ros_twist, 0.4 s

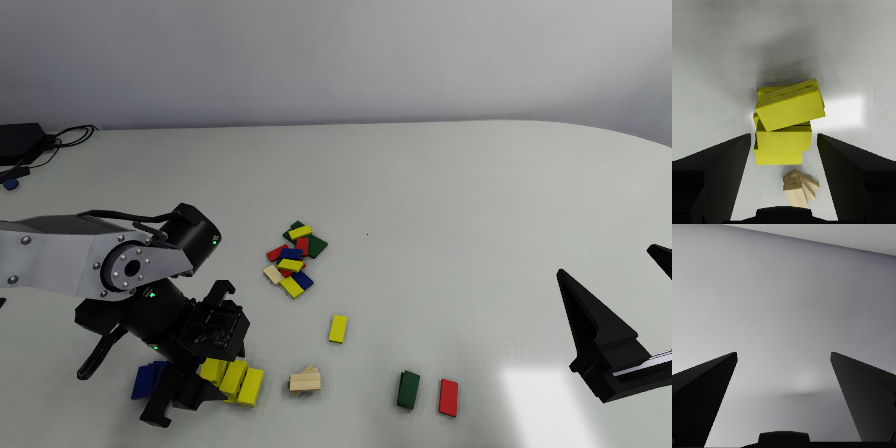R 236 -238 230, 98 21 -3, -21 97 -12, 88. L 217 158 36, -6 -26 -96, 98 -19 0, 53. Camera 56 5 474, 70 3 -71, 1 -100 -3

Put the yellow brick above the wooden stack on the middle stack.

right_twist: {linear: {x: 0.000, y: 0.000, z: 0.000}, angular: {x: 0.00, y: 0.00, z: 0.00}}
right_gripper: {position: 0.088}
left_twist: {linear: {x: 0.001, y: -0.004, z: 0.025}, angular: {x: 0.00, y: 0.00, z: 0.00}}
left_gripper: {position: 0.055}
